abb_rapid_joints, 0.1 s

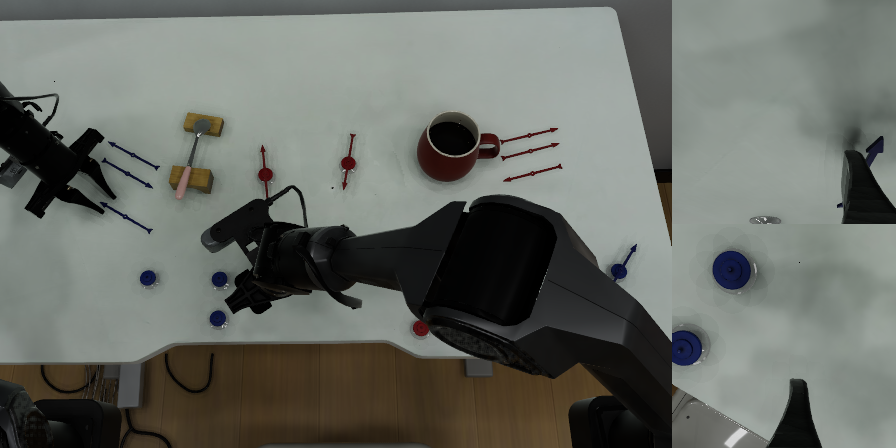R joints 61 139 -80 -15 27 42, 219 85 66, 18 13 -97, 56 -83 -1, 51. L joints 20 151 -95 -19 62 -28, 358 356 18, -24 -41 -88, 86 -51 0, 21. Camera -1 5 855, 35 0 -94, -2 -100 -1
T_ROB_R: MoveAbsJ [60.6,139.3,-80.1,-15.5,27.0,41.5], vmax, fine, tool0;
T_ROB_R: g_MoveTo 51.2;
T_ROB_L: MoveAbsJ [19.6,151.4,-94.9,-19.3,61.8,-28.4], vmax, fine, tool0;
T_ROB_L: g_MoveTo 20.6;

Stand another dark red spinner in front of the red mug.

T_ROB_R: MoveAbsJ [58.5,135.8,-73.9,-14.1,28.5,48.0], vmax, fine, tool0;
T_ROB_R: g_MoveTo 52.5;
T_ROB_L: MoveAbsJ [19.9,143.7,-87.3,-21.2,56.8,-25.9], vmax, fine, tool0;
T_ROB_L: g_MoveTo 21.1;
